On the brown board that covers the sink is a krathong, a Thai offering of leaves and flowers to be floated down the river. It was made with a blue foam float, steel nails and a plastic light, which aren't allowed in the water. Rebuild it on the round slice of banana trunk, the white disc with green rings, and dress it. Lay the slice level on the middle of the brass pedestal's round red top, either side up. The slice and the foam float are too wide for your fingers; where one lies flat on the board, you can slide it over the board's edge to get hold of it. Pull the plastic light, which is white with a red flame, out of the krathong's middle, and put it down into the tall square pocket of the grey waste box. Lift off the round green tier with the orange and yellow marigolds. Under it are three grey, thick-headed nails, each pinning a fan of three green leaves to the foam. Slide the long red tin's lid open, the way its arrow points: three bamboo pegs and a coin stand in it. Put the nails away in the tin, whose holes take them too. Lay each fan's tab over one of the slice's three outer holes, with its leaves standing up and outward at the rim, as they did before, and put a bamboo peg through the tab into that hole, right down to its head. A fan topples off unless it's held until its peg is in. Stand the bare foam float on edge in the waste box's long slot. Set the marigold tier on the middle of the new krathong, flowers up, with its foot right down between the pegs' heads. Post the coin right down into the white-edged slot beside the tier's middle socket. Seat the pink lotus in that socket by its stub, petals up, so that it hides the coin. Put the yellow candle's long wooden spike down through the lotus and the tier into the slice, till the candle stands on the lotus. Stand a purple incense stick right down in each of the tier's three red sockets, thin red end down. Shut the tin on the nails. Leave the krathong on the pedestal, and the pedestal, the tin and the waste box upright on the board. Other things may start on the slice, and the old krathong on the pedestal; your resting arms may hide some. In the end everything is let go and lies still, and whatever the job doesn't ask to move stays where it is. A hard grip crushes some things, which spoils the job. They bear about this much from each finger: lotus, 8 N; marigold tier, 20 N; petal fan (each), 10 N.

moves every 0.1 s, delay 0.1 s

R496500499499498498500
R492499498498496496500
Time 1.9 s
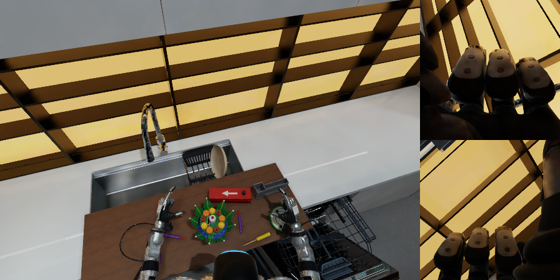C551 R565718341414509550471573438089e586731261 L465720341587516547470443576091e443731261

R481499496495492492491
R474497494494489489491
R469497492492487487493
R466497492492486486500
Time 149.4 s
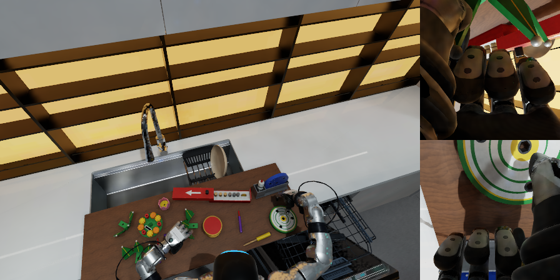C551 R579738344482591463525468409067e590703287 L472742313525589538571456555004e455741255

R499504498501501506500
R500505498501501506500
R499505499501500506500
R500504499501501506500
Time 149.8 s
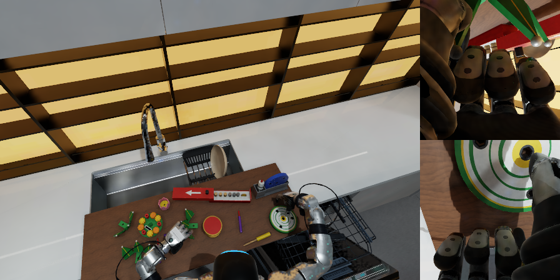C551 R580740343479590463526469409067e590704286 L472742313525589538571456555004e455741255

R499502500501501505500
R498500500501501504500
R498498501502500504500
R498498501502500504500
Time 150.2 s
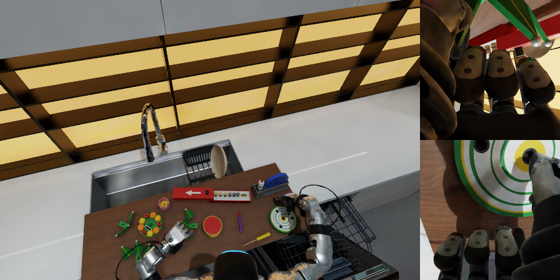C551 R580742343477590463526469409067e590705286 L472743313525589538571456555004e455741255

R498498500501500503500
R498498500501501503500
R498498500
R498498500
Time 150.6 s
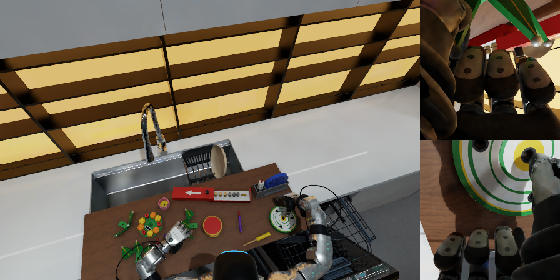C551 R580742343476590464527470408067e590705286 L472743313525589538571456555004e455741255

hold
hold
hold
hold
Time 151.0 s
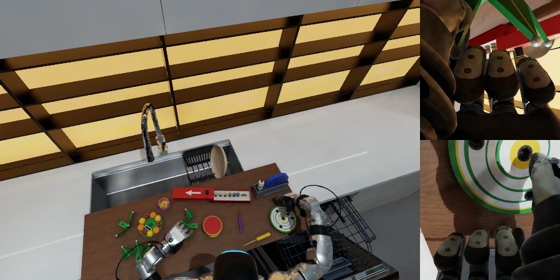C551 R579741343475590464527471408067e590706285 L472743313525589538571456555004e455741255

R501503501
R501506502
R502512502
R502517501
R501518499
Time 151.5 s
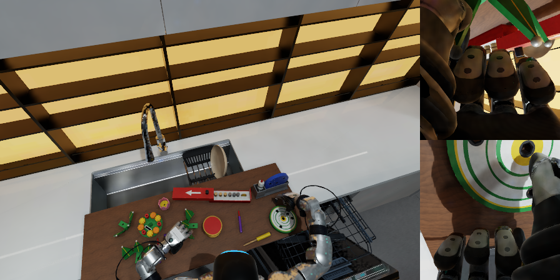C551 R579743344473590465527472408067e590706286 L472743313525589538571456555004e455741255

R501515499
R501510499
R501506499
R501504497
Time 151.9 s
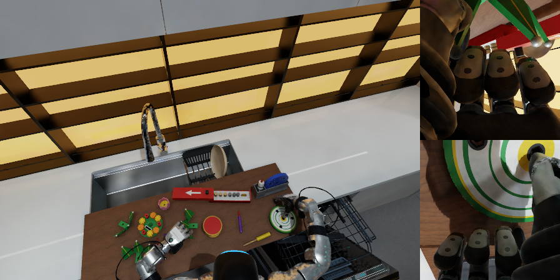C551 R579746344473590465526472408067e590708286 L472743313525589538571456555004e455741255

R501504496
R502503492
R504502490
R505501485
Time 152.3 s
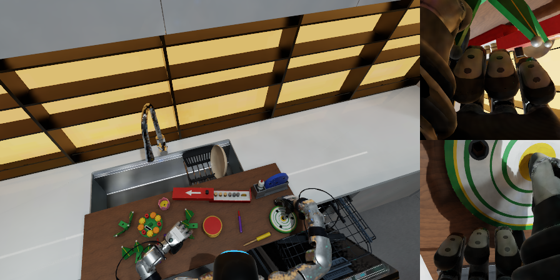C551 R580747342474590465527472408067e591708284 L472743313525589538571456555004e455741255

R505500482
R505500479
R505500479
R504500482
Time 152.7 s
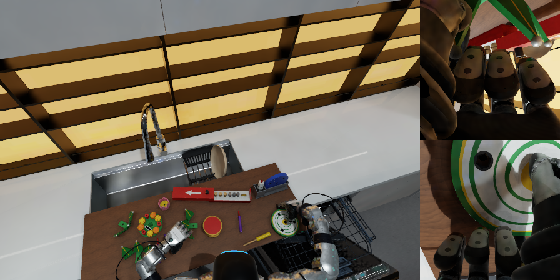C551 R582747336474590465526472408067e594706278 L472743313525589538571456555004e455741255

R503500486
R502500490
R501500493
R501500496
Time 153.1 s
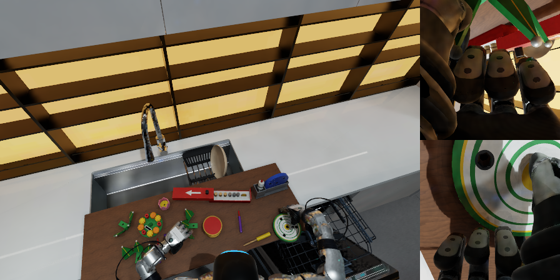C551 R583747331475590465526471408067e595704273 L472743313525589538571456555004e455741255

hold
R501499502
R500498505
R500491506
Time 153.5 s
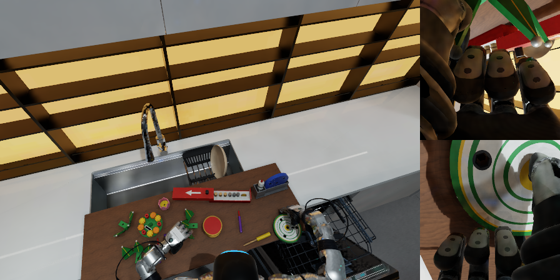C551 R583747331474590465527472408067e596704273 L472743313525589538571456555004e455741255

R501485504
R501483502
R502483502
R502490501
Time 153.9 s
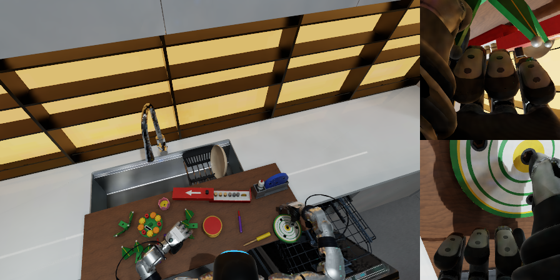C551 R582742332475590464528471408067e595703275 L472743313525589538571456555004e455741255

R502495501
R502498500
R503498500
R503498501
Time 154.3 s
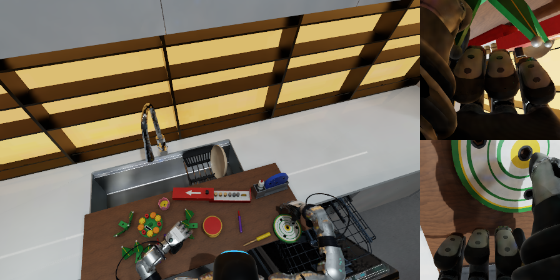C551 R582740332475590464528471408067e595702275 L472743313525589538571456555004e455741255

R502499500
hold
hold
hold
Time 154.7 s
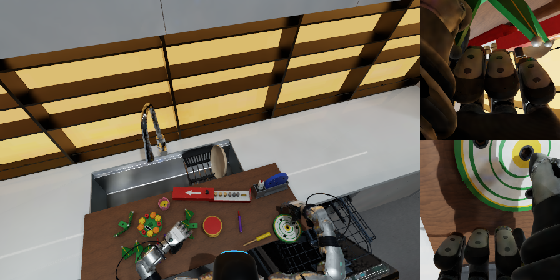C551 R583740333475590464527471408067e595702275 L472743313525589538571456555004e455741255

hold
R502499500502500501494
R504498501505500503494
R506496501510500505489
R508494502514500507491
R509491502518500509489
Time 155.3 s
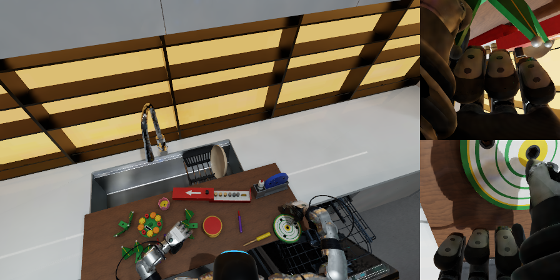C551 R585739332471591471527478406058e596701272 L472743313525589538571456555004e455741255

R509488504521500510492
R508488501522500509493
R507487500523500509500
R500491487522501507500
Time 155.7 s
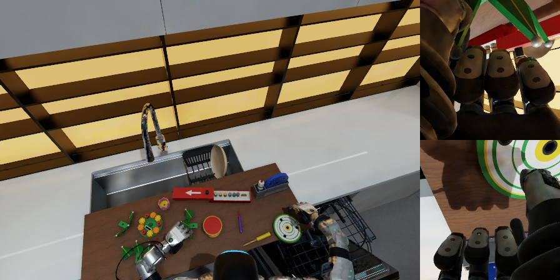C551 R589738332462592492526503404045e597700265 L472743313525589538571456555004e455741255

R494493476523503506500
R483494471521502504500
R477484479525502503500
R480481481525502500500
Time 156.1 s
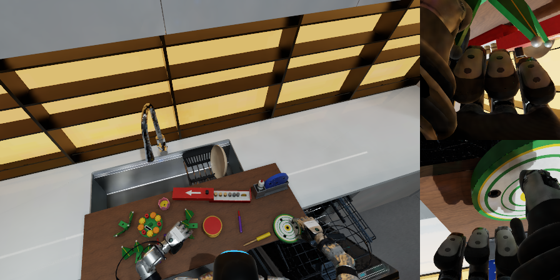C551 R588741319456589512518522404044e596694252 L472743313525589538571456555004e455741255

R484493472519503497500
R484502466516503497500
R486505468513503497500
R490508473514504496500
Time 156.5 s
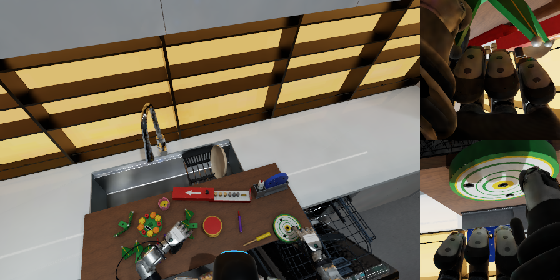C551 R583738310458583537512545412044e591702234 L472743313525589538571456555004e455741255

R494511477515506495500
R499516485515508494500
R502518493515508493500
R505518498514508493500
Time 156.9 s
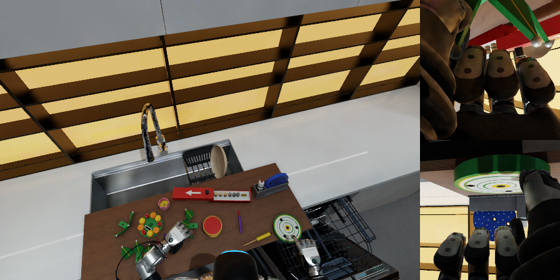C551 R583740304467575557509563423044e582710225 L472743313525589538571456555004e455741255

R506519496511508494500
R503516496508506495500
R502514496506505496500
R501512497506504497500
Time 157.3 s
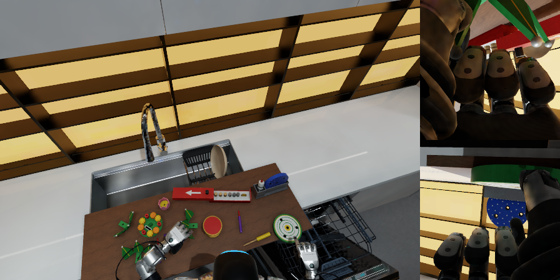C551 R586743305479566572507574434044e578719225 L472743313525589538571456555004e455741255

R501512497506504497500
R500511497505503497500
R499511496504503498500
R499510497504503498500
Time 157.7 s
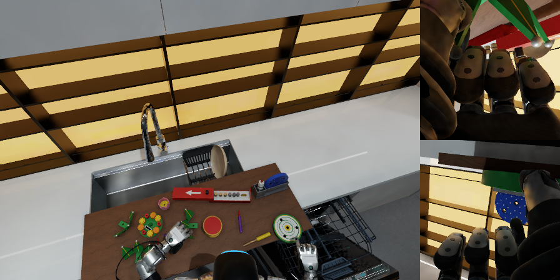C551 R588745305486560579507580441044e575723226 L472743313525589538571456555004e455741255

R497509496
R495507496
R494506496
R494505497
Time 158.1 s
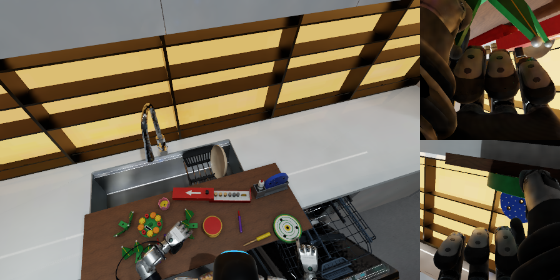C551 R589746305489557582507582444044e574725227 L472743313525589538571456555004e455741255

R494505497
R494505497
R495503497
R496501498
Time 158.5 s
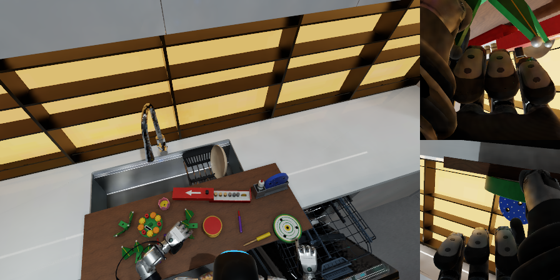C551 R588747305489557581507582443044e574725227 L472743313525589538571456555004e455741255

R498500499
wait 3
R499502502
R499503505
R498505511
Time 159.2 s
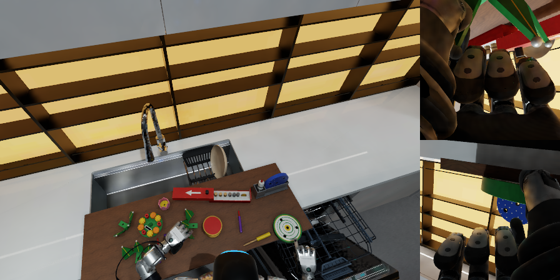C551 R587748305488558581507582443044e574726227 L472743313525589538571456555004e455741255

R499507515
R499507517
R499506517
R499504513
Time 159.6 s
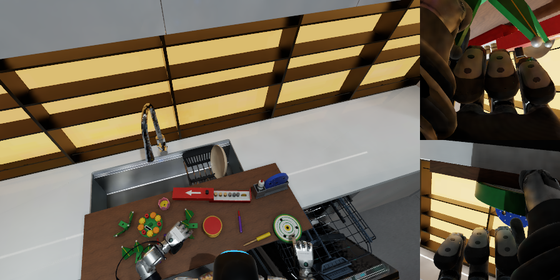C551 R587749310488557581507582443044e574728230 L472743313525589538571456555004e455741255

R499503510
R500502505
R500502503
R500501502499500500460
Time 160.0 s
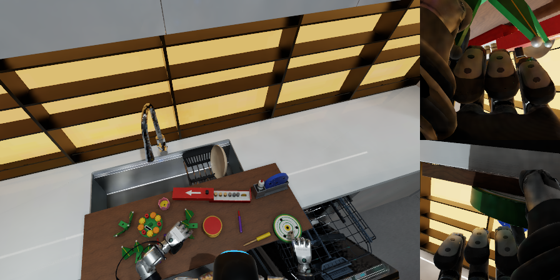C551 R586750313488558581507582443044e575730232 L472743313525589538571456555004e455741255

R500500502499500500460
R501505501497500501480
R501505500497500501480
R501505500497500500480
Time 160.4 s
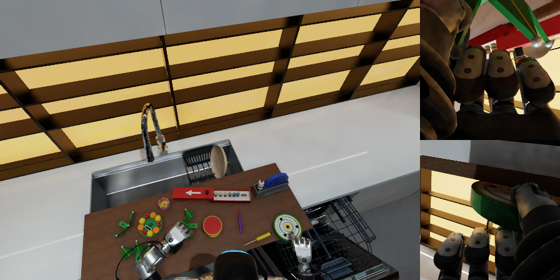C551 R586749313488555582507583445023e575730232 L472743313525589538571456555004e455741255

R501503500499500500490
R501500500501500501490
R501493500505500501490
R501487500508500502490
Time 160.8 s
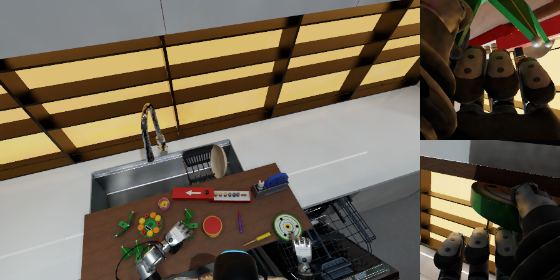C551 R586749313488555583507583445023e575730233 L472743313525589538571456555004e455741255

R500480499510500502490
R501474500512500502490
R500471500512500501490
R501471501512501501490
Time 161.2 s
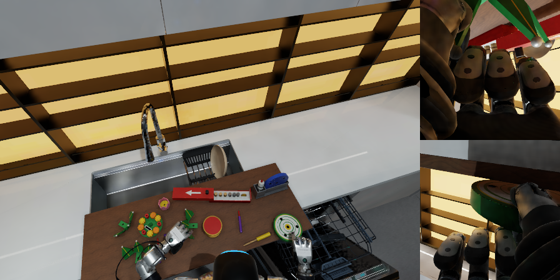C551 R586747313486553584506585447023e574730232 L472743313525589538571456555004e455741255

R500477501509500500490
R501482501508500500490
R501486500507500500490
R501486500507500500490
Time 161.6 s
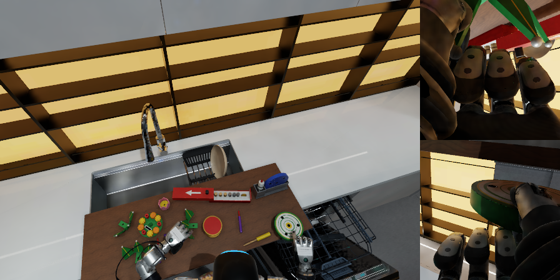C551 R586744313486550585505586450023e574730232 L472743313525589538571456555004e455741255

R501486500507500500490
R501486501507500500490
R500489501506500500490
R500494501504500500490
R500496500
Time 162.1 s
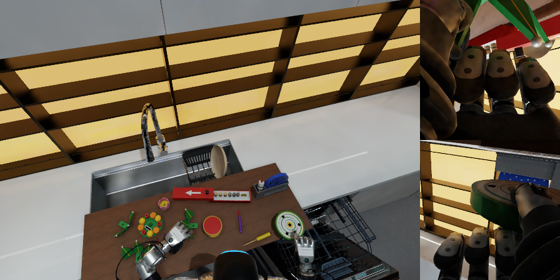C551 R586741313486546588505589454023e574730232 L472743313525589538571456555004e455741255

hold
hold
hold
hold
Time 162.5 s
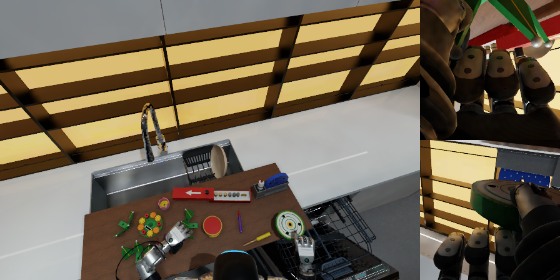C551 R586741313486545588505589455023e574730232 L472743313525589538571456555004e455741255

R494498500500499500490
R488496501499497500490
R475493502499494499490
R465492502498492499490
R469494501498493499490
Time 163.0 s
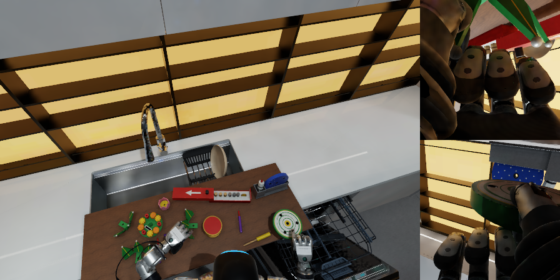C551 R582738314483544588507590456023e574730231 L472743313525589538571456555004e455741255

R468493501498492499490
R465493501497491499490
R465493501498491499490
R462495501498491499490
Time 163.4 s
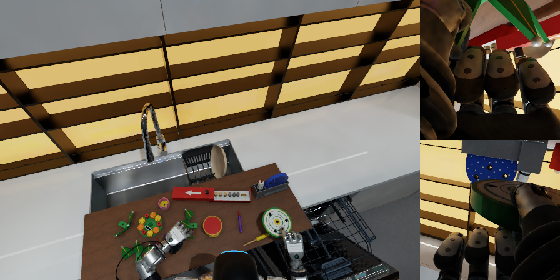C551 R571734314475546585512589456023e572729229 L472743313525589538571456555004e455741255

R459497501498490499490
R462497501498491499490
R462499501498490499490
R459500502498490499490
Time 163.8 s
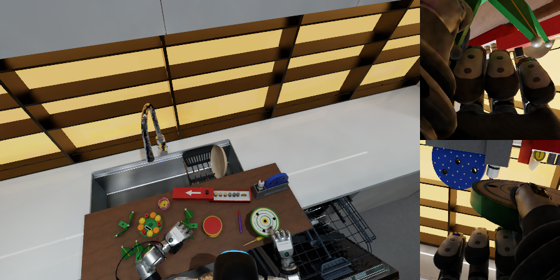C551 R559733315467548582517588455023e570731229 L472743313525589538571456555004e455741255

R461501501498490499490
R459502500498490499490
R457502501498490499490
R460501501499490499490
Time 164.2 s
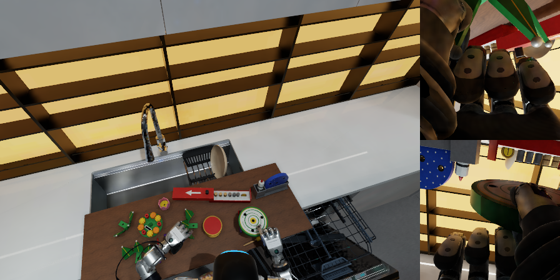C551 R547733316460550577523587456023e568733231 L472743313525589538571456555004e455741255

R459501500498490499490
R456501499498489500490
R459500499499490500490
R458500499499489500490
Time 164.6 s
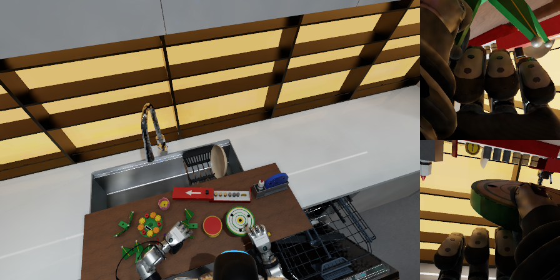C551 R534733317452551571528586457023e566737235 L472743313525589538571456555004e455741255

R456500499498489499490
R458501498498489500490
R463503498498490499490
R468502497498491500490
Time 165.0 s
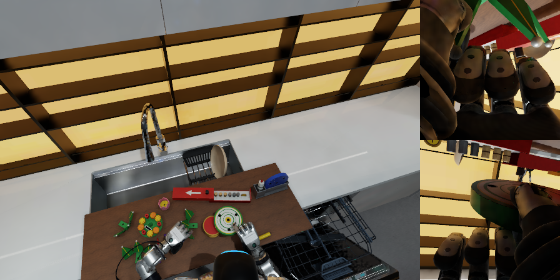C551 R522732318446552566534585460023e563740240 L472743313525589538571456555004e455741255

R471501497498493500490
R475501497498494500490
R478500497499494500490e499504510
R482499497500495500490e502502509
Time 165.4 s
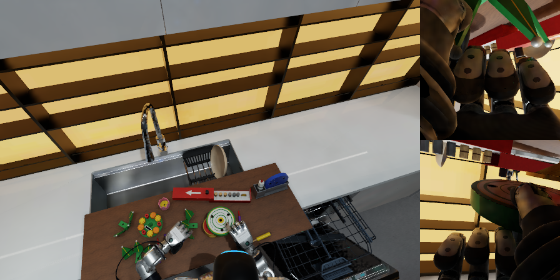C551 R515733319443554562537584460023e561742243 L472743313525589538571456555004e455741255

R483499497500496501490
R484500497499496501490
R484500497499495500490
R484498497500495500490
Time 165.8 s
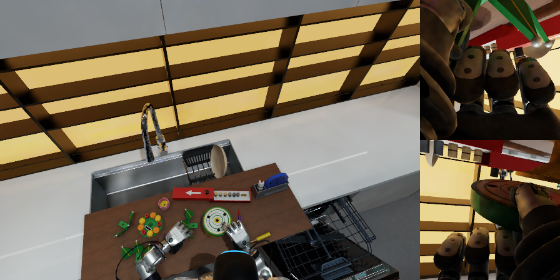C551 R512733319441555560538584461023e561743245 L472743313525589538571456555004e455741255

R485498496500496501490
R488498496500497501490
R490499496
R491499496
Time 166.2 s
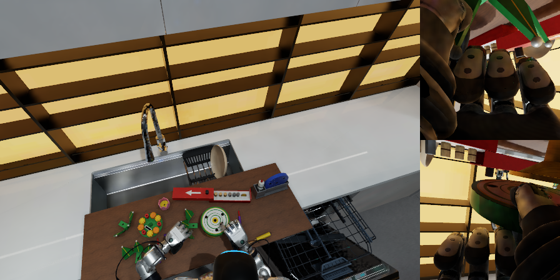C551 R510733319440555559539584461023e561743246 L472743313525589538571456555004e455741255

R491498496
R492497496
R494498497
R496498498
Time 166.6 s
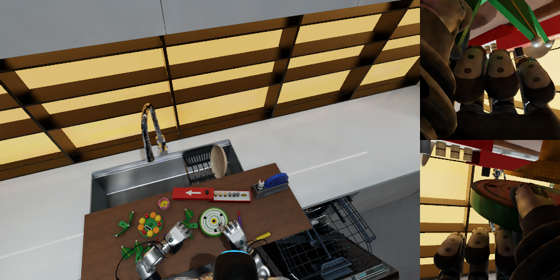C551 R509733318440555558539584461023e560743246 L472743313525589538571456555004e455741255

R498499499
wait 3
R499500499
R499501499
R499504498
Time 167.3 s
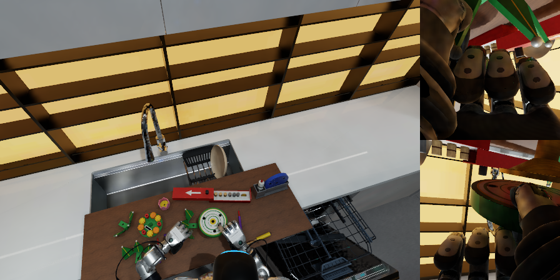C551 R508733318439555557539584462023e560743246 L472743313525589538571456555004e455741255

R499507497500500499490
R499509498
R499509498499501498490
R500510499498501497490e508499502
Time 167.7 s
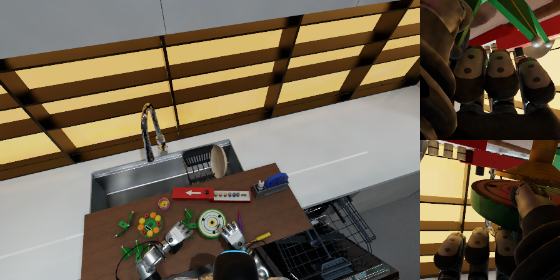C551 R507734317439554558540584463023e560743246 L472743313525589538571456555004e455741255

R501509500498501497490e509499503
R501507500
R501506500497501499490
R501505500
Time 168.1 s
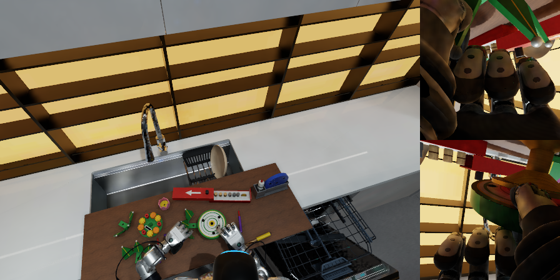C551 R507736317441556558542583463023e562743247 L472743313525589538571456555004e455741255

R501505500
R502506500498500499514
R502506500
R501507501498500499520
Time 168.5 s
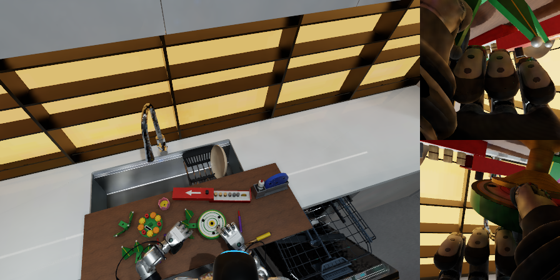C551 R507736317441556558542583463026e562743247 L472743313525589538571456555004e455741255

R501506500498500499514
R500504500499500500507e507499504
R500502500e508499504
hold
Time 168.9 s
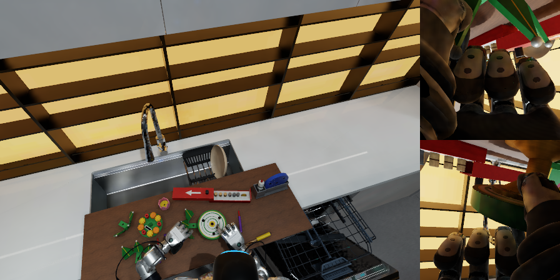C551 R507738317441558557543582461040e563743247 L472743313525589538571456555004e455741255

hold
hold
hold
R503501498
R505500496
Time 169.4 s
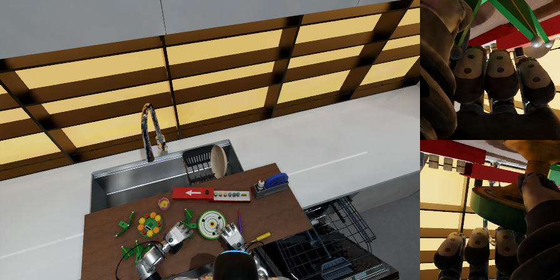C551 R507738317441558557543582461040e564743247 L472743313525589538571456555004e455741255

R509499491
R512498489
R510497492
R509494494
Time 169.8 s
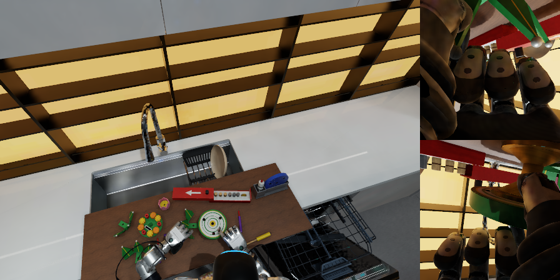C551 R510739314441558556543581461040e566741244 L472743313525589538571456555004e455741255

R508494494
R508493493e512493496
R507494494e511494497
R505494496
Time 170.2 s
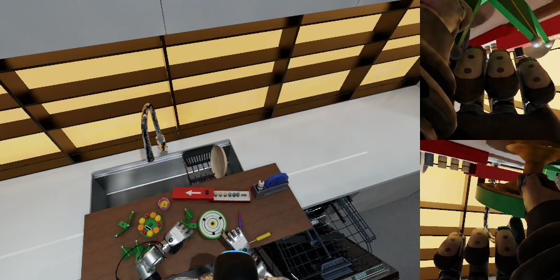C551 R513737312441558556543581461040e569739242 L472743313525589538571456555004e455741255

R504493495
R506493494
R505495495
R503496498
